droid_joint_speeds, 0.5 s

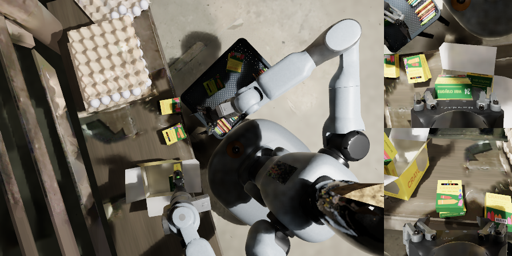R joints -141 -46 89 120 97 -20 13, 443 48 92, 35 62 -70, 87 -49 0, 87. L joints 60 52 -28 -126 -37 -16 47, 350 259 207, 23 -14 -96, -73 63 -27, 66. Camera 404 111 1242, 3 -4 -100, -78 -63 0

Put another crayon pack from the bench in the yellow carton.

[-0.01, -0.06, 0.02, -0.04, 0.02, -0.03, 0.01, 0.15, 0.05, -0.01, -0.03, 0.03, 0.04, -0.01, -0.03, 0.51]
